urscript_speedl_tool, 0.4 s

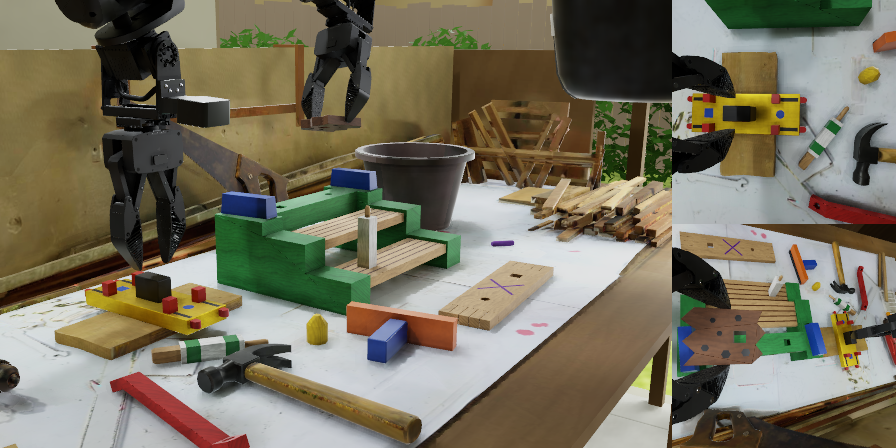R -9 129 1235, -15 88 -45, -75 20 64, 70. L -232 266 915, 1 100 0, -57 1 -82, 40. Camera 351, 0 23 97, 100 0 0

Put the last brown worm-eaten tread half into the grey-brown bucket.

speedl(in_tool([-0.016, -0.001, -0.030, 0.01, 0.03, 0.02]), a=5) # right
rq_move(102) # right
speedl(in_tool([0.000, 0.000, 0.000, 0.00, 0.00, 0.00]), a=5) # left
rq_move(142) # left
